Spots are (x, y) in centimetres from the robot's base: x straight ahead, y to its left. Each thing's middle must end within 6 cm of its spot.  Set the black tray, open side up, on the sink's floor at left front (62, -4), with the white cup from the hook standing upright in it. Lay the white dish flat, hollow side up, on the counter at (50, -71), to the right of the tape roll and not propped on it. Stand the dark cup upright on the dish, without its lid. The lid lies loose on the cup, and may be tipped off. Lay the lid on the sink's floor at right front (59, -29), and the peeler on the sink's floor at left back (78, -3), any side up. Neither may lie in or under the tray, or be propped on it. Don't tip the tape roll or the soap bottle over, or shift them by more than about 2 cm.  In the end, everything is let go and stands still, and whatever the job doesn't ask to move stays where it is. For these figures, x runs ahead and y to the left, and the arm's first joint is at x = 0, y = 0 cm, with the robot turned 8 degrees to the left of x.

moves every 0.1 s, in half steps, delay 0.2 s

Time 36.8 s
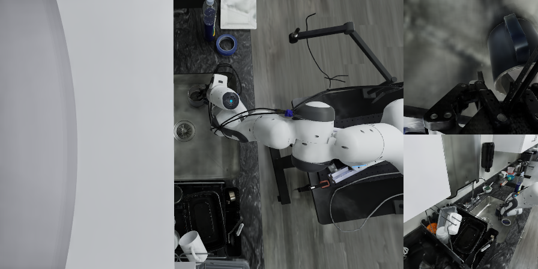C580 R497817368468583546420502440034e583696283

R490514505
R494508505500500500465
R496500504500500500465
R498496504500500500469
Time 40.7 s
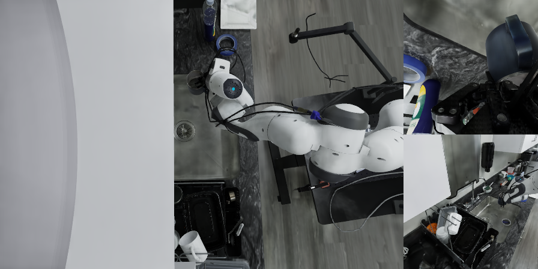C580 R499776371472582550414502449009e591671273

R592414558502558502491
R595440578510558501491
R597458594516558499491
R598468614524558498491
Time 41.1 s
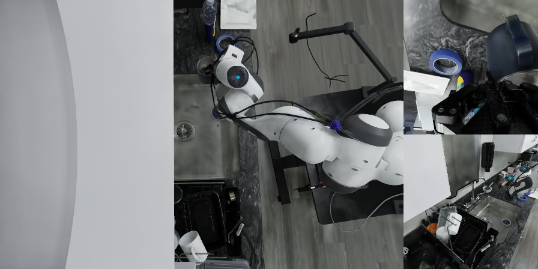C580 R515764379487584553404503473009e594666267

R598472626530558495491
R590472635534558495491
R581470641536556495491
R564472653532550497491
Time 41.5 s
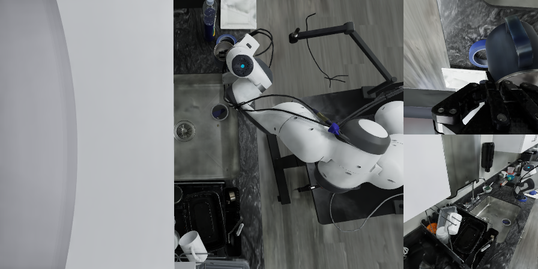C580 R535763395506580560400507501009e592670267

R545474665528544498491
R520482675518534502491
R502488683510526505491
R482500686501514510491
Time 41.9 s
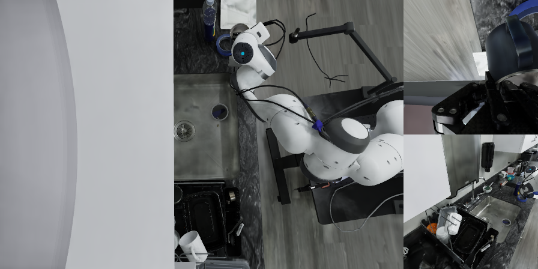C580 R552763416523573564404508526009e587679276

R467514688493504513491
R456526677487496515491
R451530669481490516491
R452528637481486516491
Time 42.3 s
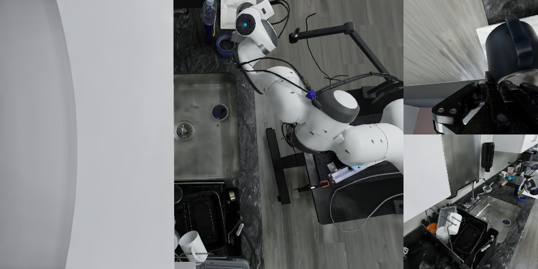C580 R557765442524576561405504532009e587684298

R454524611483486514491
R454518568487488511491
R455516534489490507491
R451512508492492505491
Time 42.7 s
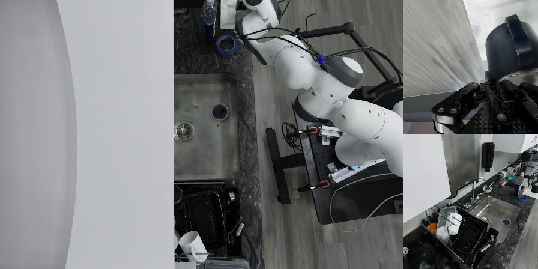C580 R558769462517581556404500528008e592686319

R451510496494494503491
R453508492496494502491
R459508494496496502491
R463508495
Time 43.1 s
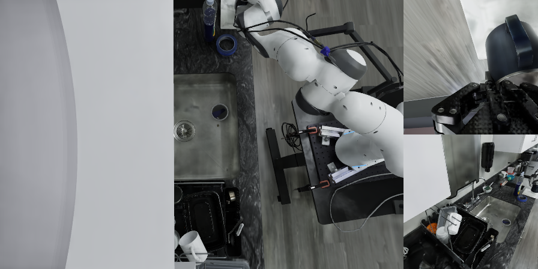C580 R557770463514583554404499527008e594687323

R466508497
R468506499
R472504502
R480502504
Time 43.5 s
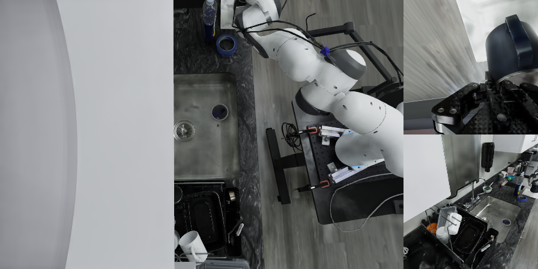C580 R555770462514584553403500526008e594688324

R490502505
R496500504
hold
R502496502
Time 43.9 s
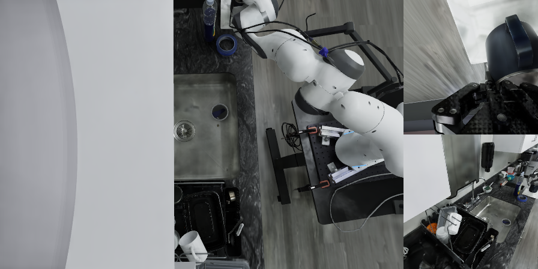C580 R552771463513584553403499525008e594689324

R502496500
R502496498
R504498498
R504498498
R504498498
R504498498
R504498498
R502498496
R502500496
R502500496
R502500496
R502500496
R501516492
R503532488
R503544488
R499552490500500500491
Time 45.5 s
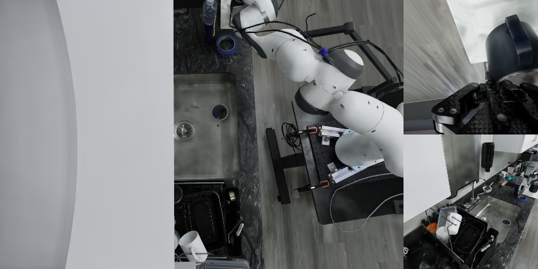C580 R552772462513584553403499525008e594690324

R498546496
R496538502
R493522507
R491512509505500506491
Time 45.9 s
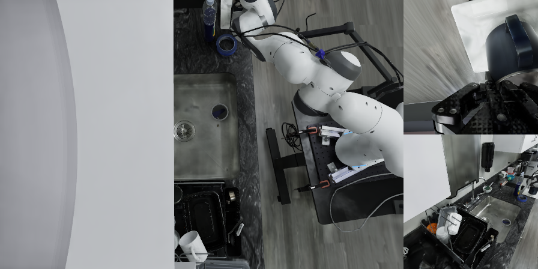C580 R553778460515585551403502525008e593691324

R491506509505500506491
R491506509505500506491
R491506509505500506526
R491506509505500506526
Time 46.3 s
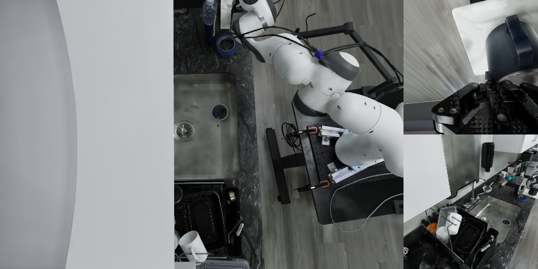C580 R554779460515584551403502525008e593692324

R495506509502502504525
R498512504500502504515
R500512502498502502505
R500510502
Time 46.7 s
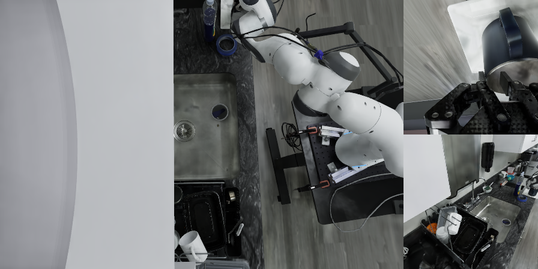C580 R552778461513584553403500525035e593692324

R500504502
hold
R496498500
hold
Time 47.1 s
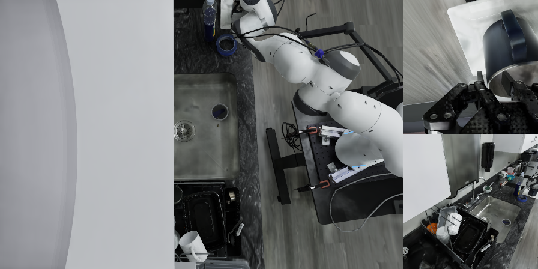C580 R553780461513584553403499525035e594693325

hold
hold
hold
hold
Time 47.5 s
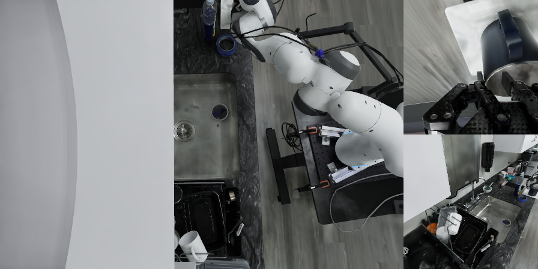C580 R552779461512584553403499525035e594692325

R500472496
R495444492
R483432467497498490489
R473428442494498482489
R455434398482492483492
R438440365475486488500
R438426345461478510500
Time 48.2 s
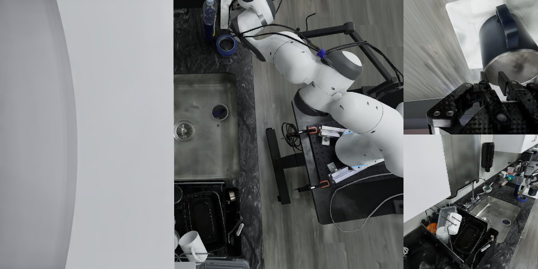C580 R548772457516584552403505522024e593688322

R449412336448472527500
R465406328436468544500
R470404320428466553500
R467406310425464559500
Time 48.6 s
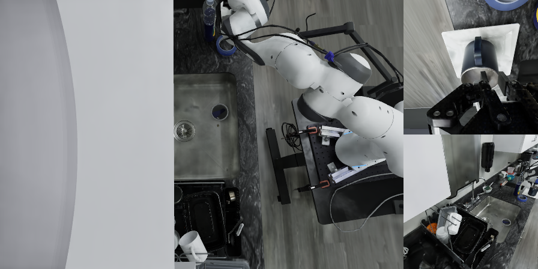C580 R536761440506592538401501512024e596675317

R462410305427462561500
R458414305429462563500
R459418307431464562500
R459424311431466560500
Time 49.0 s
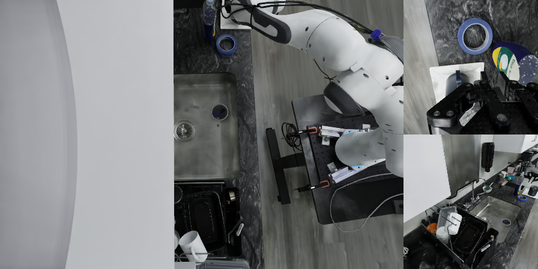C580 R529746418475597504403475501024e607656317

R460426317433466560500
R464434320439470556500
R468442324446472551500
R476454321456478542500
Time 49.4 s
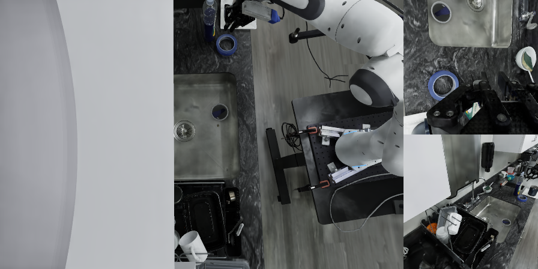C580 R521733394452581468414449498024e617647319

R484462317463482535500
R495472310476488524500
R507478305483492516500
R522486299497500506500
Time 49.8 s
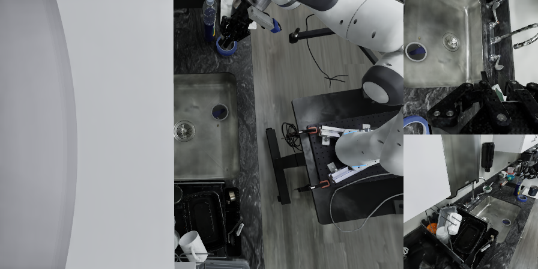C580 R515727374444566449424435500024e622643318

R530494299506506499500
R540498294513510493500
R552502293517512486500
R562506296518512482500
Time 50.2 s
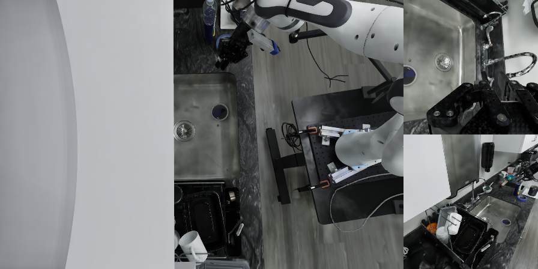C580 R512722346444564447426433497024e631633306

R569508301520512480500
R571508307520512480500
R570510313520512480500
R568512317520512480500
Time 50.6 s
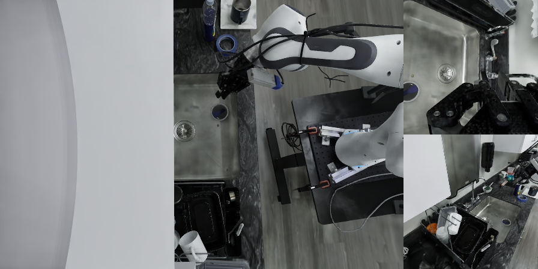C580 R514720317447573456421439493024e644626294

R566514321522512480500
R565516326522512480500
R561516330522512482500
R555518334520512482500
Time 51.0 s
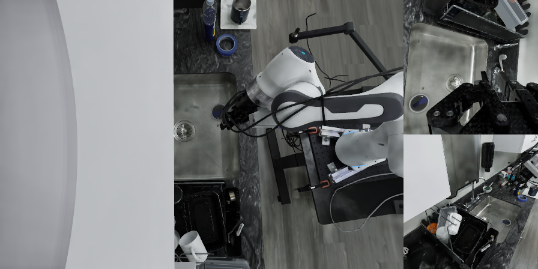C580 R518718288453582466416447488024e655623285

R552518339520512482500
R546524341522514482500
R540530344524516482500
R532538345526520482500
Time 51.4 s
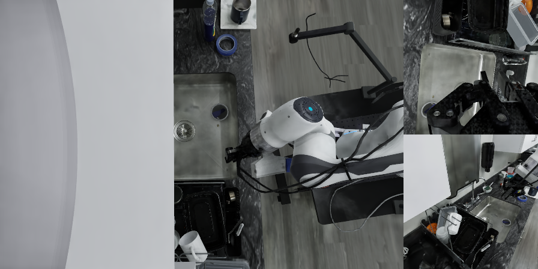C580 R523717261460589478411456485024e660623280

R523542347526524482500
R517558350528530477500
R511568350530532475500
R505582349532538475500
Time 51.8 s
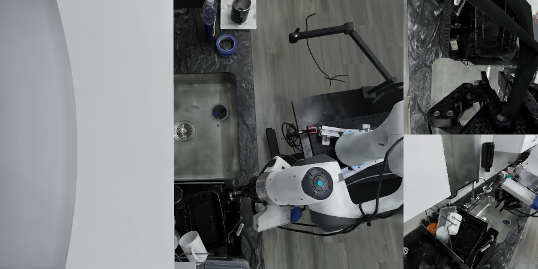C580 R528720235464593496408464487024e656624275

R500592345532540475500
R502600343532542475500
R504608341530542473500
R509606359528536475500
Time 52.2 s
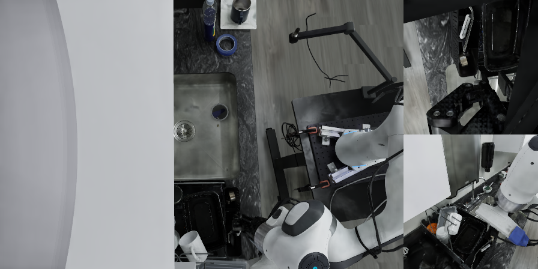C580 R530727215473594520404473498024e637629272

R511600379526530476500
R514584414520522480500
R517566440517516484500e448576416
R517548464511508489500e477546440
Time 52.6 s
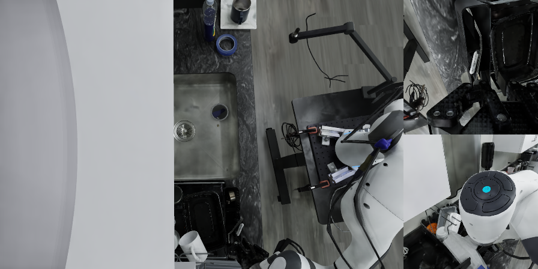C580 R531737197486593535403480512024e616642264

R518532480509504491500
R525524486505500491500
R529522489503500492500
R531524491503500490500
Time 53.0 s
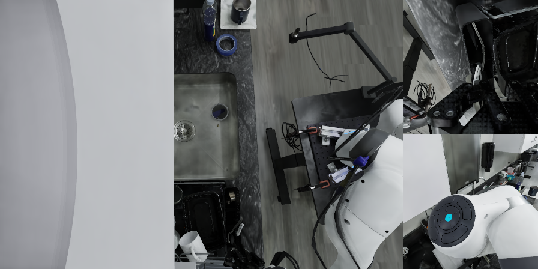C580 R529740194488591539403481515024e611648258

R533526491503498490500
R529524489503498492500
R521518492501498494500
R512510497
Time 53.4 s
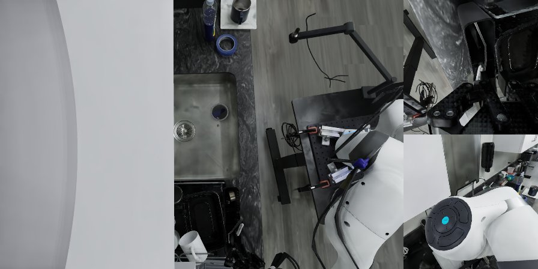C580 R531741193490591540403483516024e611649256

R504502502
R498498504
R498496504
R498496502
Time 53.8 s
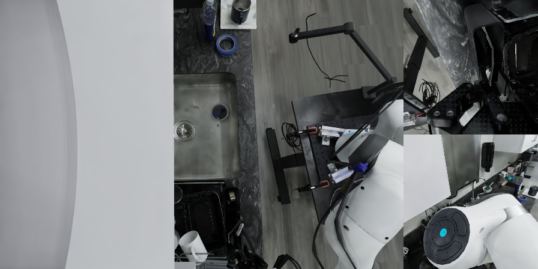C580 R533743192492591540403484516024e612649255

R498496502
R498496502
hold
hold
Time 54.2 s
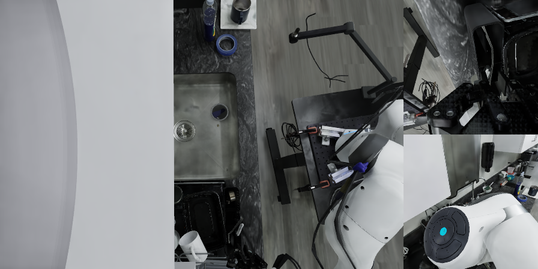C580 R533743193492591540402484515024e612649255

hold
hold
hold
hold
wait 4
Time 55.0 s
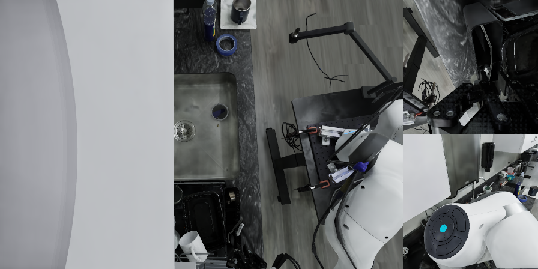C580 R532743193492591540402485515024e611649256

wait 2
R501514510
R500524518
R497542530
R491554537
R489558537e508492503
R489556535e510492497
R491550529
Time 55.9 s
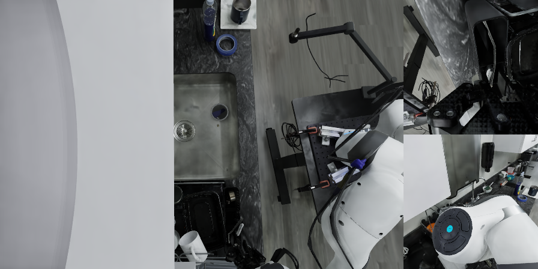C580 R532749197494591540402486516024e611649257

R496542520
R497532512
R497526508
R496516504e518492482
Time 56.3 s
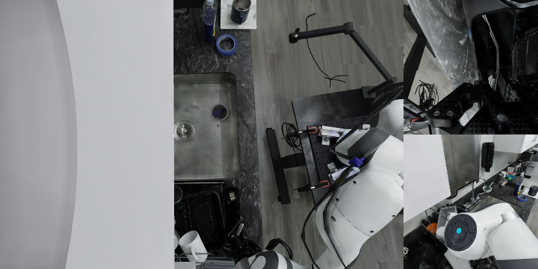C580 R531757202494592540402486516024e610649257

R496508500e520492478
R496502498
R498498496
R498496496
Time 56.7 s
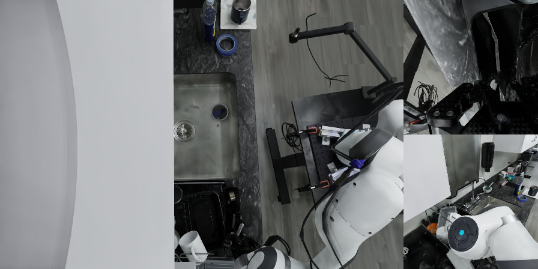C580 R531759203494591540402486516024e611649256

R498498496
R500500498500498502476e518492482
R500500498500498502476e517494482
R502500498500498500480
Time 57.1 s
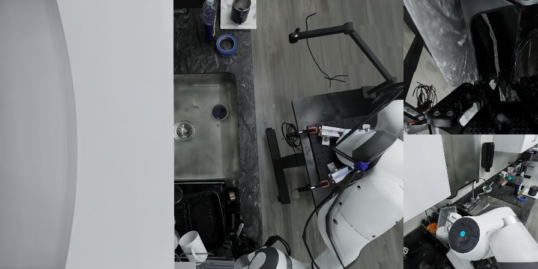C580 R531759203492591540402485516020e613648255

R502500498500498500491
R502502500500500500492
R502502502500500500492
R502502500500500500492
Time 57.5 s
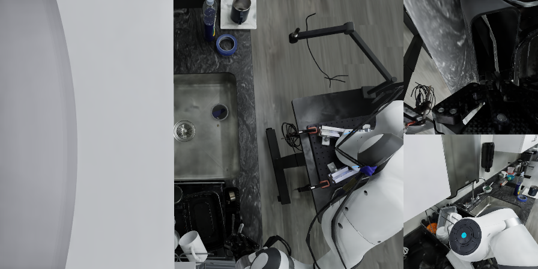C580 R531758202491591540402484514008e614648253

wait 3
R502466498
R502432496
R502398496
R500374498
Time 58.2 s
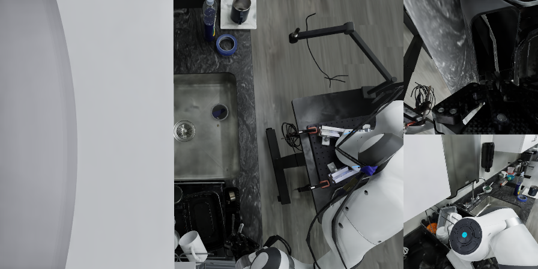C580 R531758202491592539402484514008e615647254

R500354496
R497344494
R495332494
R493326493e519490492
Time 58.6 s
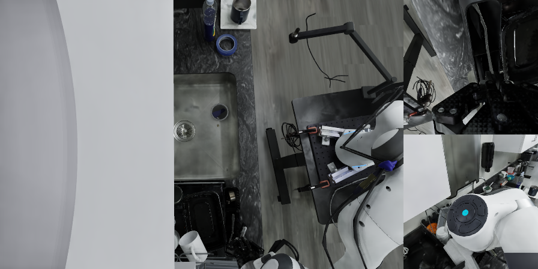C580 R531738202490592539402483514008e621642256

R484324495494502497492e512494495
R476328496488502495492
R467356511482502496492
R460382526478502496492
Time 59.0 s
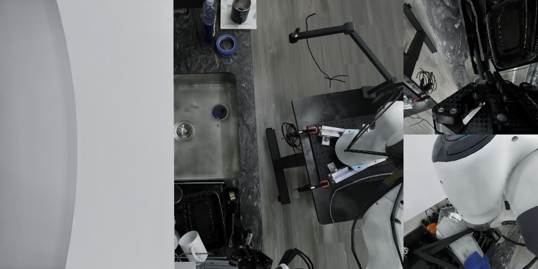C580 R531712201490593536402484514008e626638258

R460444570480504496492
R463492608484504495492
R469522645490504499492
R477534671494502501492
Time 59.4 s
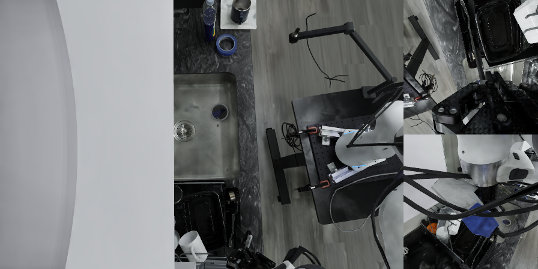C580 R527697207491596525402487516008e629634263

R488532682
R496526685496502502492
R496530677494502505492
R493534669490502505492
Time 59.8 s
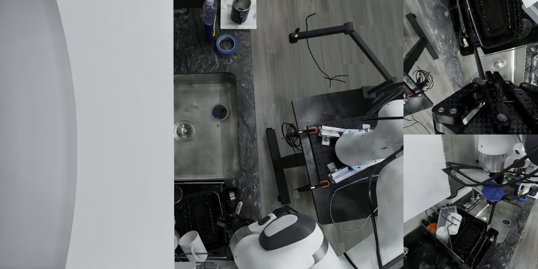C580 R521702232492597523402488518008e634630271

R479552652487502507492
R468566639485502509492
R453586621479502512492
R443600607477504512492
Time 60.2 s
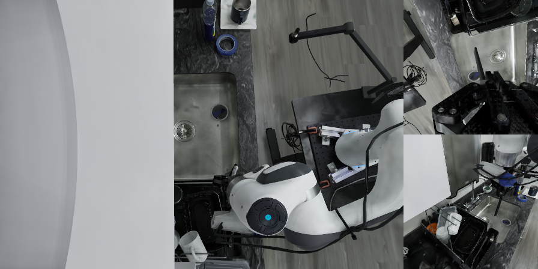C580 R518708257489598516403486521008e640627278

R432618592471504515492
R423632581467506515492
R414646572465506517492
R410654568463506517492
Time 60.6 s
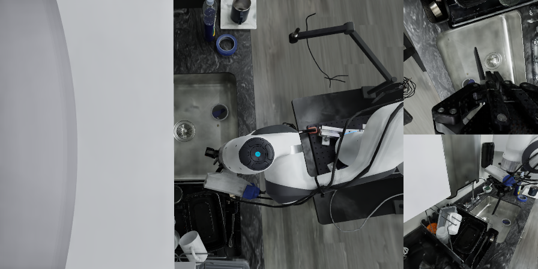C580 R510723273482598501405482526008e637628282

R409658564463506517492
R407658561463506517492
R406660553461504518492
R401660543459504518492
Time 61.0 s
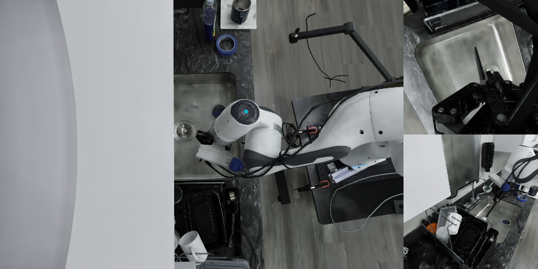C580 R500745284472594483409479535008e625633287

R395660534457504518492
R386662530456504520492
R382664523454506522492
R379666521452506522492
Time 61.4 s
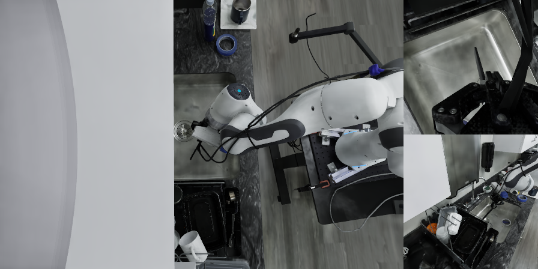C580 R492768293464587468412479542008e610646297

R377668519450508525492
R375666519448508527492
R379662521448510527492
R387658520448510527492
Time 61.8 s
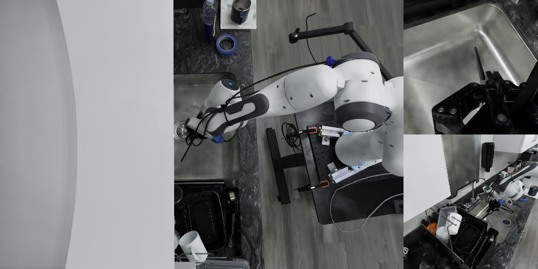C580 R482792296456577453415481549008e597667311

R407630518458510524492
R427606517468508519492
R443580513477508514492
R453562508483506512492
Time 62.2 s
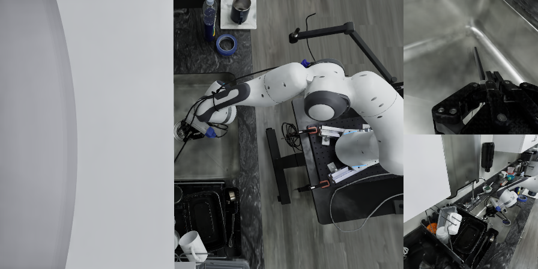C580 R474814299449564442418484554008e592692320

R462550505489504509492
R470546505491502507492
R476534504492502505492
R476522502494502505492
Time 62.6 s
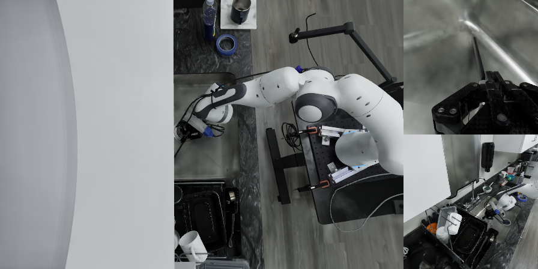C580 R471822299446560441419484556008e591704321

R476514502494502505492
R478512500496502504492
R478510500494502503540
R478510502494502503540
